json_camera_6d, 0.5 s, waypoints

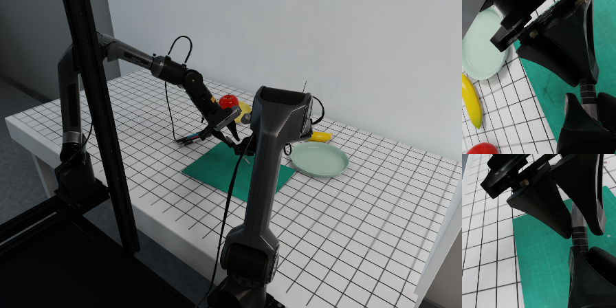R 27 -12 1032, -67 23 70, 69 -13 71, 13. L 5 -38 1045, 52 73 43, -79 61 -9, 24. Camera 668, 1 -83 -56
{"right": {"position": [0.027, -0.012, 1.032], "rotation": [-0.251, -0.965, 0.071, 0.694, -0.129, 0.708], "gripper": 0.013}, "left": {"position": [0.005, -0.038, 1.045], "rotation": [0.327, 0.295, -0.898, -0.786, 0.613, -0.085], "gripper": 0.024}}

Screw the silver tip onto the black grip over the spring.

{"right": {"position": [0.027, -0.012, 1.032], "rotation": [-0.252, -0.965, 0.069, 0.694, -0.130, 0.708], "gripper": 0.000}, "left": {"position": [0.004, -0.035, 1.046], "rotation": [0.327, 0.287, -0.900, -0.793, 0.602, -0.096], "gripper": 0.020}}
